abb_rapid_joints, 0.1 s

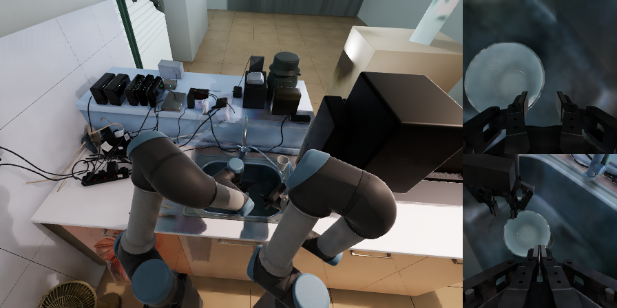R joints -210 -71 155 -189 -41 -78, 436 -136 45, 53 56 -64, 78 -61 11, 1. L joints -222 -63 121 -146 -86 93, 470 33 -37, 3 7 -100, -71 70 2, 36. Camera -122 6 973, 67 3 -74, 8 -100 2
T_ROB_R: MoveAbsJ [-210.4,-71.3,155.2,-189.1,-41.3,-78.3], vmax, fine, tool0;
T_ROB_R: g_MoveTo 1.4;
T_ROB_L: MoveAbsJ [-222.0,-63.2,120.9,-146.3,-86.0,92.5], vmax, fine, tool0;
T_ROB_L: g_MoveTo 35.7;

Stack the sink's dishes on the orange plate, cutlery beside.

T_ROB_R: g_MoveTo 0.0;
T_ROB_L: MoveAbsJ [-223.0,-62.6,121.4,-146.9,-85.1,91.6], vmax, fine, tool0;
